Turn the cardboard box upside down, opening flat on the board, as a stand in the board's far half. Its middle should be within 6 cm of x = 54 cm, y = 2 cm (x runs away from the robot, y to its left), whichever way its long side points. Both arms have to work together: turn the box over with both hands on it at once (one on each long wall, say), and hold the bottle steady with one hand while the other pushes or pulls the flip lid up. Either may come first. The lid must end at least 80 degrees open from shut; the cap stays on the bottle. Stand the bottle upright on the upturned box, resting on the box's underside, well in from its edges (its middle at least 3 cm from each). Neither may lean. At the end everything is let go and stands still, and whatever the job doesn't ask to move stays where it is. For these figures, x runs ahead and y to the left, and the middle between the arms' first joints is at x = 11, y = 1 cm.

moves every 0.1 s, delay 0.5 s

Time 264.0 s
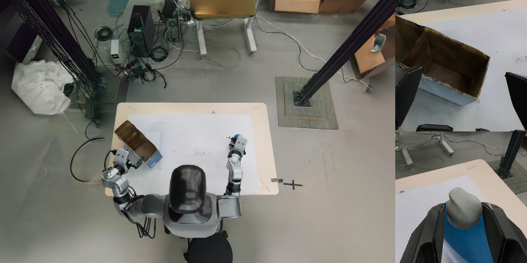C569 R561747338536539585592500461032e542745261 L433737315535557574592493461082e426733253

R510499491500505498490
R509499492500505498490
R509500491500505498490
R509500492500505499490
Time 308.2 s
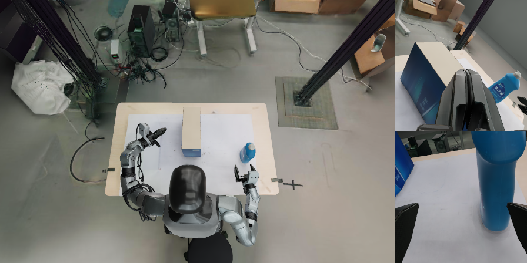C569 R566767308489525596598518507082e555732227 L470728343578512561559455433000e428732272

R508500499501501495500 L500492501505501503500
R507501498501501495500 L500492501504501503500
R507500498501501496500 L500493501504501502500
R506500498501500496500 L500492501504501502500
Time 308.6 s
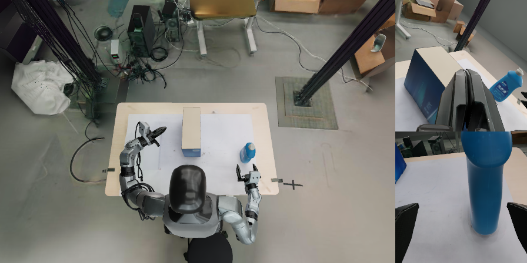C569 R569767308491524597599513506082e555733228 L470726344579512560559461429000e428730273

R505500498501500497500 L500494501504500502500
R506500498501500496500 L499493501504500502500
R506500498501501496500 L500493501504500503500
R506501498500501496500 L500492501504501503500
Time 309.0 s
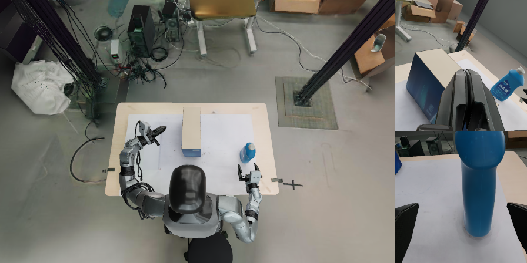C569 R571767309493522597599509506082e555734229 L470724344579512559560465428000e427729274

R506500498500501496500 L500493500504501503500
R506500498500500497500 L500493500504501502500
R506500499501500496500 L500493501504500502500
R506500499501500496500 L500493501505501502500
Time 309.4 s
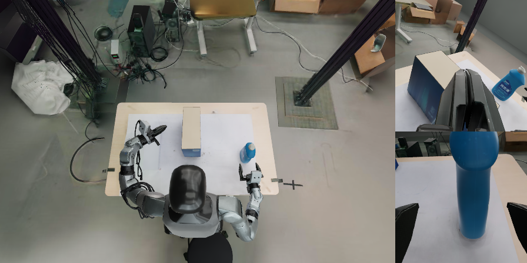C569 R573767309493521598600506505082e555734231 L471723344580512559560468426000e427729275

R505500498501501497500 L500494500504501502500
R503500497 L499495500503500501500
R501500497 L499496500
R501500497 L499496500
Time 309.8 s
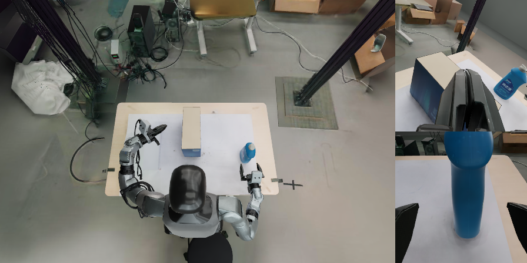C569 R574768309495521598600503505082e555735231 L471722345580513559560471425000e427728275

R501500497 L499496500
R501500497 L498496500
L498497500
L499498500
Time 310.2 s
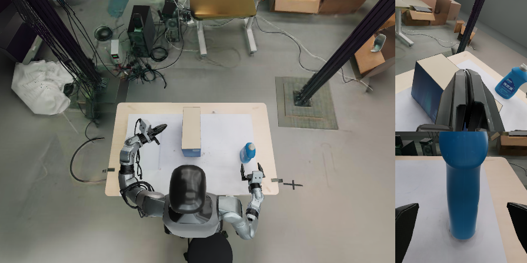C569 R575768309496520598600502504082e556735232 L471722345580513558559474424000e427728275

hold
hold
hold
R500501506
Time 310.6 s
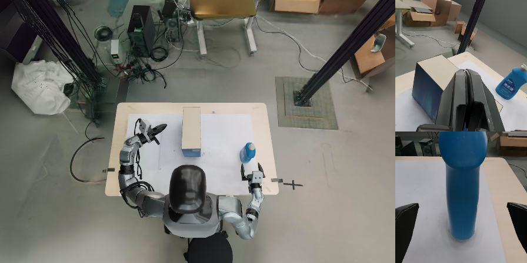C569 R575768309496520598600501504082e555735232 L471721345580512559560475424000e427728275

R500502512
R500505515
R500506514
R499506508
R499505508
R499505510
R499505512
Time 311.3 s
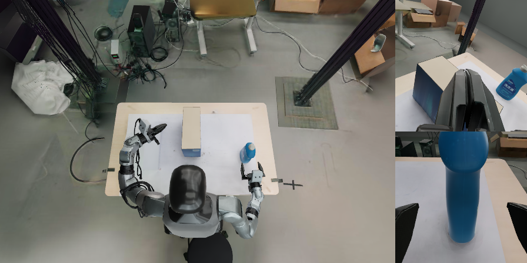C569 R575768311496519598600500504082e556736233 L471720345580512559560475424000e427728275

R500505510
R500505509
R499504509
R499504507
